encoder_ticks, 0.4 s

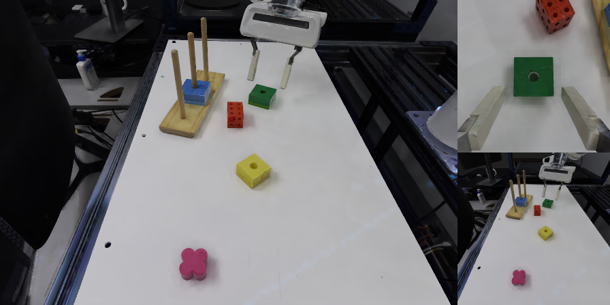R joints -106 51 68 -138 -40 145 -27, 443 -172 51, 17 38 -91, 90 -43 -1, 76. Camera 563 449 416, -2 -69 -72, -100 1 3
840,2623,2821,480,1592,3700,1744,76

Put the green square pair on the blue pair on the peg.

836,2623,2826,475,1595,3700,1738,78
